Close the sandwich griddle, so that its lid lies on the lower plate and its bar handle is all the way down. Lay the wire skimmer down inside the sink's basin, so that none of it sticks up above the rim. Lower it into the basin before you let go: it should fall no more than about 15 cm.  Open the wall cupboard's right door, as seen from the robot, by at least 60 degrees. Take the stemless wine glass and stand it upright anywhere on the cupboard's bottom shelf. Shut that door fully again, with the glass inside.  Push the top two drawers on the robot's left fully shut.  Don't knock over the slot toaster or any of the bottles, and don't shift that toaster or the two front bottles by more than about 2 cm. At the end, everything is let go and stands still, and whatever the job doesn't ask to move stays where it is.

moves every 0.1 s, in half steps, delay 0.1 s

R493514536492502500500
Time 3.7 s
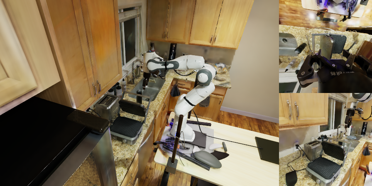C533 R510692565489599494472491404085e615622503

R487530572484504500500
R476550612476506502493
R466562639472506502493
R455578649470506501491
R449588649472506502500
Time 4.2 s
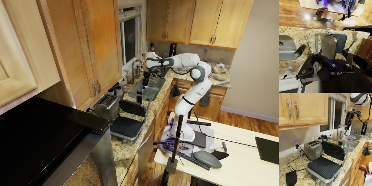C533 R510700581487597481468478408078e603619511

R444604635474504500493
R442618621476504500500
R445628585482502500495
R449636555488500500500
R458620523494498500500
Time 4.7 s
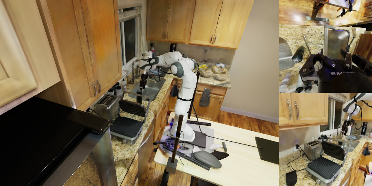C533 R502722598486593467464464414070e577619526

R468602503
R476572494
R480552488
R486528490
R490512492502500506500
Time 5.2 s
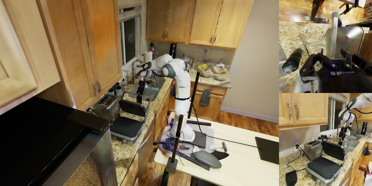C533 R499738598488593465464463414070e565622531

R492502496502500506500
R492500498502500506500
R494500498502500506500
R494500498502500506500
R496500496
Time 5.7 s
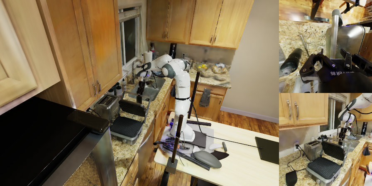C533 R498738598487593465464463414070e565623531

R498498496
R500496494
R500494496
R500494496
R500496496
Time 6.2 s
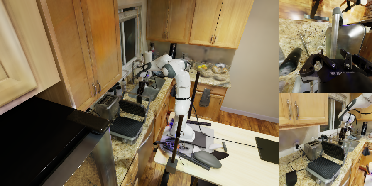C533 R498739598486593465465463414070e565622531

R500498498
hold
hold
hold
hold
R500498502500500500475
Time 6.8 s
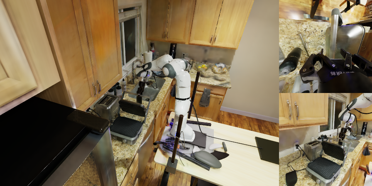C533 R498738597486593465465463414070e566622530

R500494502500500500475
R500494502500500500460
R500494502500500500460
R502494502500500498460
R502496502500500498463
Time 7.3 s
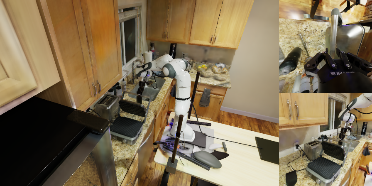C533 R498738597485593466465463414026e566622530

R502496502500500498474
R502498502500500498479
R502498502500500498479
R502498502500500498479
R502498502
R502498502
R502498502
R502498502
R490474472506500496490
R477452444510500494490
R464432409516500492490
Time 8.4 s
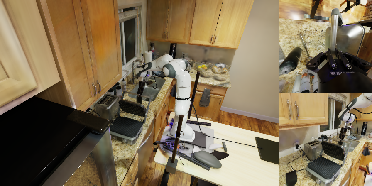C533 R497737596488594467464465413021e569621528

R452420381520502494490
R440420357522502498490
R435426345522502502490
R431444339522502502490
R433460339522504502490
